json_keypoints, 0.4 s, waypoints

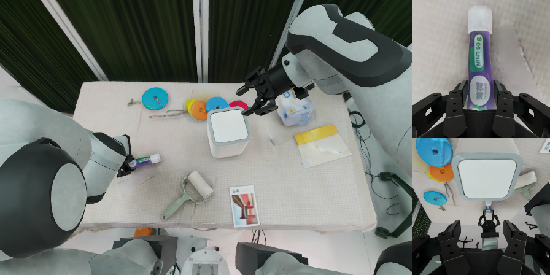R 481 -64 293, -17 66 -73, -97 -25 0, 61. L 336 330 24, 7 -22 -97, -96 -29 -1, 37. Camera 117 22 874, 38 3 -92, 8 -100 0
{"right": {"points": [501.5, -143.4, 380.7, 520.7, -53.9, 293.0, 442.1, -73.9, 293.0]}, "left": {"points": [327.2, 357.0, 140.6, 308.7, 321.9, 23.7, 363.6, 338.7, 24.1]}}

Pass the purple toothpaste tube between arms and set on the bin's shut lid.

{"right": {"points": [501.7, -143.3, 380.6, 520.6, -53.9, 293.0, 442.3, -73.9, 293.0]}, "left": {"points": [328.8, 357.9, 141.3, 328.1, 327.6, 24.8, 347.6, 333.6, 24.9]}}
